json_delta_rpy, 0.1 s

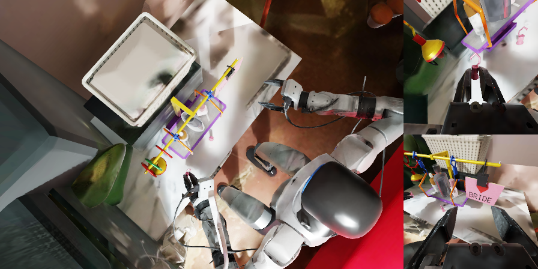R 258 -184 193, 87 35 -35, 37 -93 0, 60. L 286 158 82, 84 -34 -42, -52 -72 -46, 11. Camera 246 141 1170, 8 -11 -99, -78 -63 0

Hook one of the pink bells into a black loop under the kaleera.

{"left": {"position": {"x": 3.9, "y": -0.5, "z": 0.6}, "rotation": {"roll": -2.8, "pitch": 0.5, "yaw": 2.8}, "grip": 0.00}}
